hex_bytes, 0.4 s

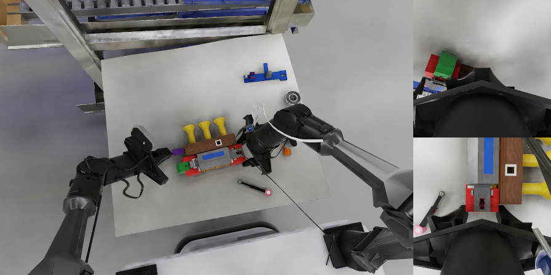R 110 726 161, -34 93 -12, -25 3 97, 50. L -109 716 156, 60 70 39, -67 17 72, 0. Camera 750, 1 96 27, 100 -1 0

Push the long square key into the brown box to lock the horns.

7E88087F27FB7F3803E957EA7D185380E7FD7F2FFF
